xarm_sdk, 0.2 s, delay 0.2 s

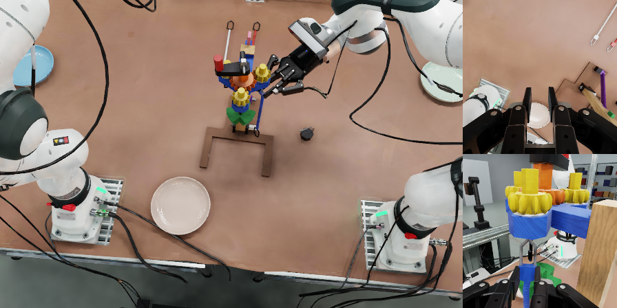R 246 -38 363, -63 73 -25, 76 65 -1, 21. L 401 301 525, 4 11 -99, 41 -91 -8, 24. Camera -283 21 1153, 39 2 -92, 8 -100 1
right.set_servo_cartesian([246.1, -38.4, 363.2, -177.6, -75.3, 128.3])
right.set_gripper_position(207)
left.set_servo_cartesian([400.6, 301.1, 525.3, -175.2, -4.4, 23.7])
left.set_gripper_position(227)

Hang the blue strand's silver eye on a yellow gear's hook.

right.set_servo_cartesian([248.0, -38.3, 347.7, -179.5, -75.5, 130.4])
right.set_gripper_position(0)
left.set_servo_cartesian([400.4, 301.0, 525.3, -175.2, -4.4, 23.7])
left.set_gripper_position(224)
